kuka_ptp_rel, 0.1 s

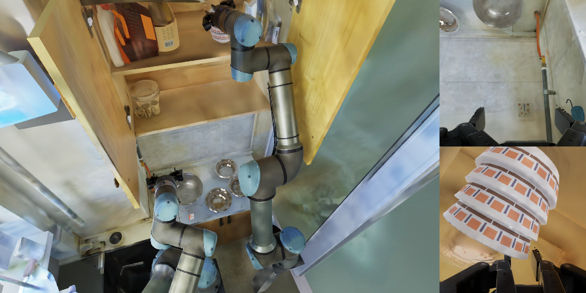R joints 90 -68 15 -121 -85 -28, 684 -47 1146, 99 10 -14, -15 87 -47, 28. L joints 56 -146 134 -131 -63 -19, 377 267 638, 84 0 -54, 0 100 0, 88. Camera -224 203 1470, 62 -19 -76, -30 -95 0

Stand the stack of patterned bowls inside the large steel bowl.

R: PTP_REL {A1 0.07, A2 -0.64, A3 1.62, A4 -0.87, A5 -0.13, A6 0.02}
